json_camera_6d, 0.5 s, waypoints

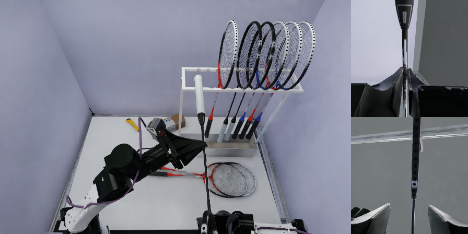R 91 271 480, -29 -10 -95, 94 -19 -27, 55. L 64 67 527, 85 -52 9, -31 -63 -72, 7. Camera 1129, 2 -62 -78
{"right": {"position": [0.091, 0.271, 0.480], "rotation": [0.151, 0.977, -0.151, 0.944, -0.188, -0.271], "gripper": 0.055}, "left": {"position": [0.064, 0.067, 0.527], "rotation": [-0.426, -0.581, 0.694, -0.310, -0.626, -0.715], "gripper": 0.007}}

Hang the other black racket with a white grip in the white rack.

{"right": {"position": [0.093, 0.270, 0.479], "rotation": [0.150, 0.977, -0.151, 0.944, -0.187, -0.271], "gripper": 0.055}, "left": {"position": [0.066, 0.069, 0.530], "rotation": [-0.424, -0.585, 0.692, -0.299, -0.631, -0.716], "gripper": 0.000}}
